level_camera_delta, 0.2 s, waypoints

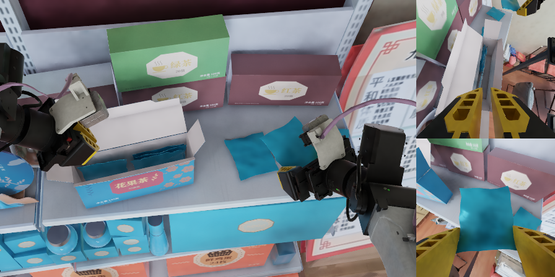R 207 732 388, -42 65 63, 83 -1 56, 82. L -170 659 370, 61 76 20, 42 -10 -90, 13. Camera 856, 3 86 51, 100 -4 0

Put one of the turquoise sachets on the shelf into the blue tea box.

R467473489508492503496 L501488497491491489504
